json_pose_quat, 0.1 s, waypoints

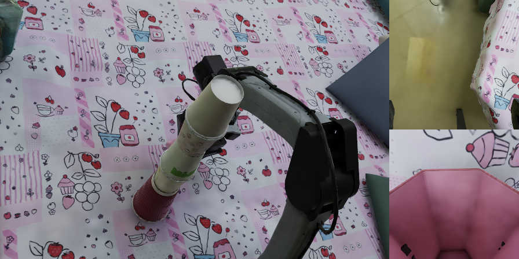R 352 -272 80, 1 11 -99, -100 9 -1, 66. L 269 277 322, 46 1 -89, 3 -100 0, 98. Camera 76 199 846, 32 -53 -79, -50 -80 33
{"right": {"position": [0.352, -0.272, 0.080], "rotation": [0.042, -0.674, 0.737, 0.035], "gripper": 0.066}, "left": {"position": [0.269, 0.277, 0.322], "rotation": [0.001, -0.971, -0.015, -0.239], "gripper": 0.098}}

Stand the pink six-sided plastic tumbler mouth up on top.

{"right": {"position": [0.362, -0.276, 0.099], "rotation": [0.046, -0.683, 0.729, 0.029], "gripper": 0.064}, "left": {"rotation": [0.002, -0.971, -0.014, -0.239]}}
